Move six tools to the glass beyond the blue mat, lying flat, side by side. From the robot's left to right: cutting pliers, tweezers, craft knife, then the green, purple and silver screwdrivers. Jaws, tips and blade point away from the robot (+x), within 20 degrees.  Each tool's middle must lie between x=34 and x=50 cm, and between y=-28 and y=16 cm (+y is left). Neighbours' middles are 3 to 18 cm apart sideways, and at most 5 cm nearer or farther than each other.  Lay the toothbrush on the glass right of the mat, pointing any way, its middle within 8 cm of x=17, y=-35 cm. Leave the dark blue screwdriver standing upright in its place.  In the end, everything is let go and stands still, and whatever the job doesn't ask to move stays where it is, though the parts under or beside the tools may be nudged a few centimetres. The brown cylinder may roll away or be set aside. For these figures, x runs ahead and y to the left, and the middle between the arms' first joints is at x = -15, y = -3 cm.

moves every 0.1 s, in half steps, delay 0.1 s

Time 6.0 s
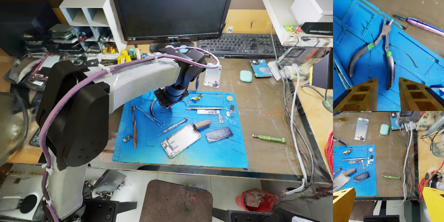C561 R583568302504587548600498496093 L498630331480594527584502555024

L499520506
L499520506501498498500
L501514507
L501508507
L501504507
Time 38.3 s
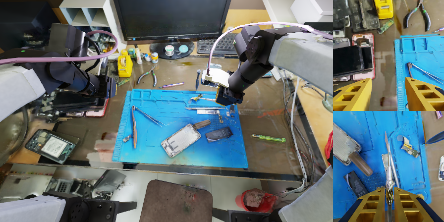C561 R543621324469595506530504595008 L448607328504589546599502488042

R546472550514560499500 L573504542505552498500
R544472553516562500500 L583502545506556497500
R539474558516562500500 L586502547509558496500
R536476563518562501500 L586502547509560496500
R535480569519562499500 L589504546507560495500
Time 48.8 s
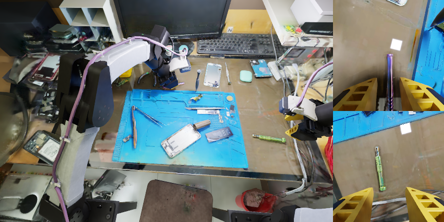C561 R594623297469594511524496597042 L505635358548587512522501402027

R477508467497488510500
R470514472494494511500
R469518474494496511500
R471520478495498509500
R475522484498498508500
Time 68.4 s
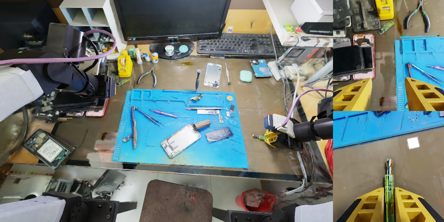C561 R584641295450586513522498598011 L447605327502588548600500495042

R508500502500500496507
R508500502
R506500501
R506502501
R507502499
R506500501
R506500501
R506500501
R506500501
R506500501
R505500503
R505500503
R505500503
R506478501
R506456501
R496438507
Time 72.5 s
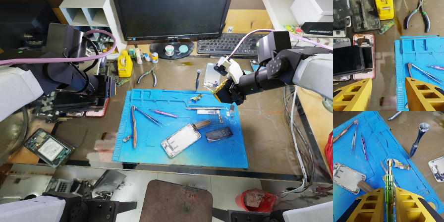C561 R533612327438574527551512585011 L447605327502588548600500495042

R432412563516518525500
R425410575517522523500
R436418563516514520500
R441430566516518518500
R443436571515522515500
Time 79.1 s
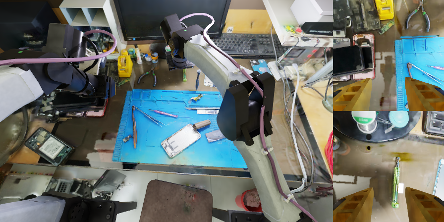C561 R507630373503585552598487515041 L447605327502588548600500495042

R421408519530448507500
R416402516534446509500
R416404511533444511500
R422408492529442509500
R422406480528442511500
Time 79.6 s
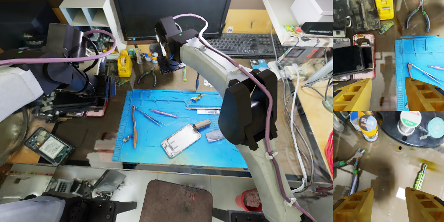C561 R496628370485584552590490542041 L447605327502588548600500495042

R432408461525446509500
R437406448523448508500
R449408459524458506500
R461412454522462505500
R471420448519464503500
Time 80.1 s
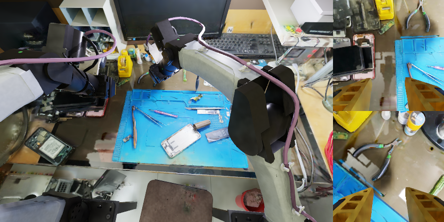C561 R488625355469585543573493568041 L447605327502588548600500495042

R482430433515464501500
R483430461519474503500
R489434458517474502500
R496438452515472501500
R507448433510470499500
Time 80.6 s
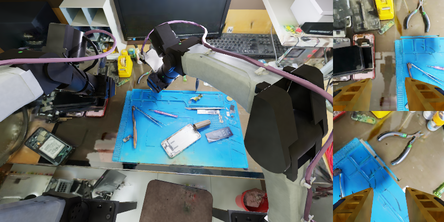C561 R488623343465587535563494578041 L447605327502588548600500495042

R502444455512476502500
R510448453511472501500
R522458446507470499500
R534468434502466496500
R543472434500464496500
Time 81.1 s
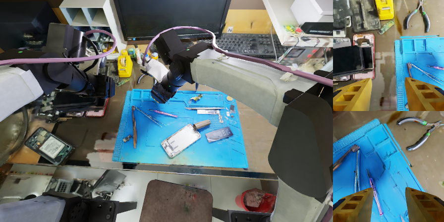C561 R493622328462590523547497588041 L447605327502588548600500495042

R547476443502464496500
R545478459502470496500
R539488471503474499500
R530492478504478500500
R528496479504480500500
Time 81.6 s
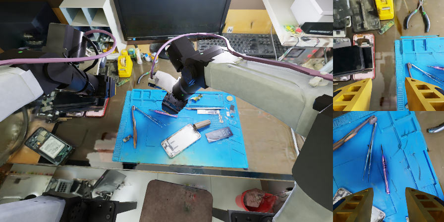C561 R500625320462592513535501594041 L447605327502588548600500495042

R519484490506484501500
R510480499510488503500
R503482504511492504500
R502488505511494504500
R500490509511496504500
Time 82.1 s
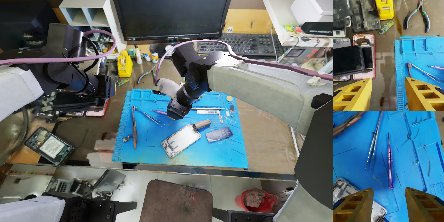C561 R502628317463592508530504595041 L447605327502588548600500495042

R495490513513496505500
R493492517515496506500
R493492517513496505500
R493488517513496505500
R493486517513496505500
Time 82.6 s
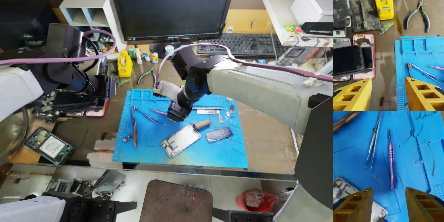C561 R502629317462592508530504595041 L447605327502588548600500495042

R494486515513496505500
R494486515511496504500
R495486513512496502500
R496486511510496503500
R497488510508498502500
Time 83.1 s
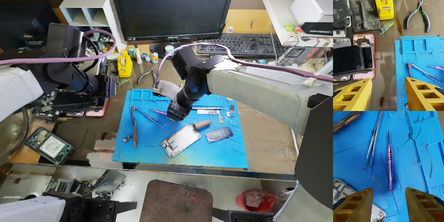C561 R502629318461592510529501596041 L447605327502588548600500495042

R499488506506500501500
R500490504
R501490503
R502490501
R502494501
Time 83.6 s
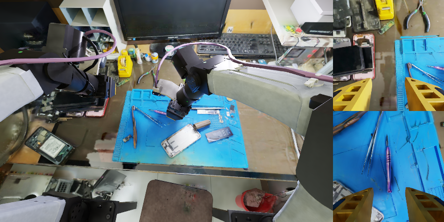C561 R501628319460591512528499596041 L447605327502588548600500495042

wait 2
R502504501
R502504501
R502502501
R502502501
R502502501
hold
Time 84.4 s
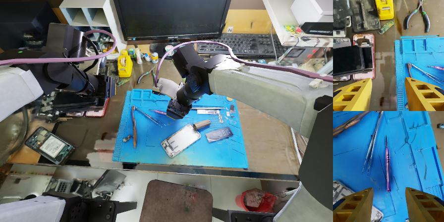C561 R501628319460591513528499596041 L447605327502588548600500495042

R480512507500498500495
R458524514500496500495
R448536520500496500494
R443548521500496500494
R452556517
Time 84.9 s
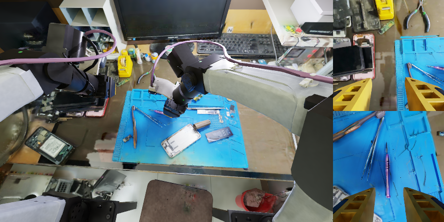C561 R495630320460591513525498597032 L447605327502588548600500495042

R471544516
R477538517
R482534517499500502500
R482540516
R484540512
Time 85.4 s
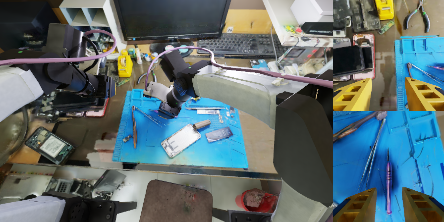C561 R493635321460591513525498597032 L447605327502588548600500495042

R485540510
R486538508
R487538507
R490540501
R495542497
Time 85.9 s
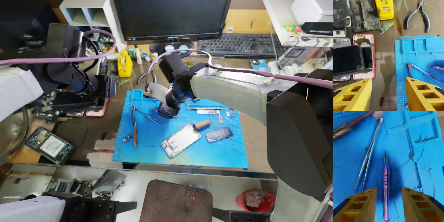C561 R492636323459590514525496597032 L447605327502588548600500495042

R497540494
R498542492493500496500
R498540492493500496500
R498538492493500496500
R498538492493500496500
R498538492493500496500
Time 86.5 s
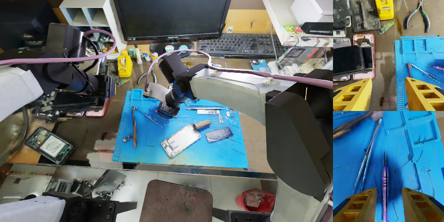C561 R492637323459590514525496597032 L447605327502588548600500495042

R499534493493500496500
R501524494
R501510498
hold
hold
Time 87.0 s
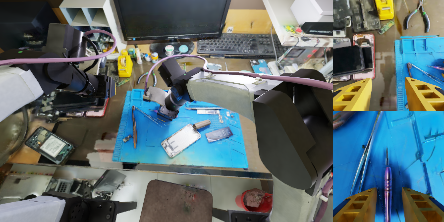C561 R492641322460591512525498597032 L447605327502588548600500495042

R500500500500500500495
R501500498500500500495
R501500498500500500494
R501500498500500500494
R501500498500500500494
R501500498500500500494
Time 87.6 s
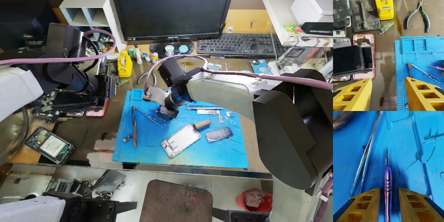C561 R492641322460591512525498597021 L447605327502588548600500495042

R503500499500500500494
R502500501500500500494
R503500499500500500494
R503500499500500500495
R504500500501500498495
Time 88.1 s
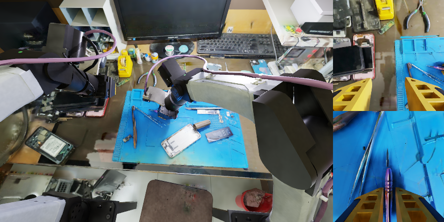C561 R491641322459591512525498597010 L447605327502588548600500495042

R504500500499500497495
R504500500499500497495
R503500499498500499495
R503500499498500499495
R503500499498500499507
hold
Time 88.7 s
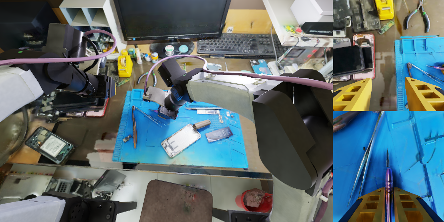C561 R491641322459591512525498597008 L447605327502588548600500495042

hold
hold
R501476498 L504500500499508502500
R501450498 L507502499499518502500
R498424504500502500500 L514506499497534501500
R492398511503504504500 L522508498498546499500
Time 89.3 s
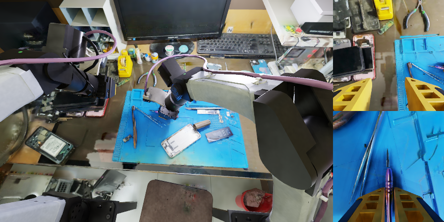C561 R493639321462592509525501597009 L447605327505588548599502486042

R476390532505514512500 L526510498496554498500
R468392546504524518500 L530512498496560498500
R462402561503534524500 L533512498496562498500
R460416569499540527500 L535506499498562499500
R469444554497534523500 L530500496499548497500
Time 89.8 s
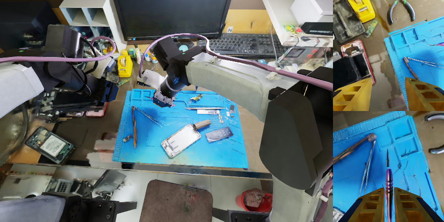C561 R486622331456588519539500592009 L450608327519588543590502456042

R474464561495536522500 L529502493497548496500
R479470568495540522500 L528506490496548495500
R479468568497534521500 L524506490495542497500
R487462579504536523500 L525506488495542497500
R494458590506540522500 L526506487495544497500
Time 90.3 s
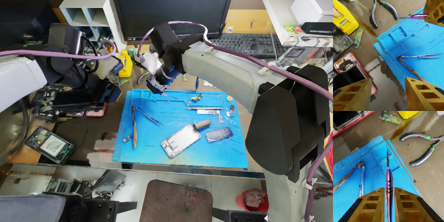C561 R483620341454585525557507582009 L453608328528589537576503435042

R497460589507538520500 L525506488496542495500
R508464598510538519500 L524508486493542496500
R519468599511538517500 L525508484493542496500
R525470605512538516500 L525506484493542496500
R537474604514540512500 L526506482494542494500
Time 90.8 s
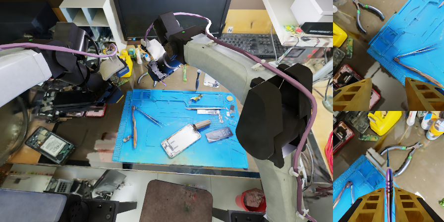C561 R486618356455582536573510567009 L456610328534589529559504419042

R549478599511540508500 L527508480493542496500
R557482592510540507500 L527508480491544495500
R541480570510530507500 L522506480491534495500
R552490555504530505500 L521506477491534495500
R559496550502532501500 L523508474491536495500
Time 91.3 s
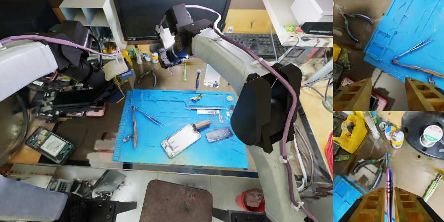C561 R495619368462581545585510553009 L457611329538590523543505410042

R568500555500536500500 L527508476489540494500
R581506551498538499500 L529510477489542494500
R591512542494540499500 L532510474489546494500
R587512533494538499500 L534508471489544494500
R584516530493538501500 L535508469489546494500
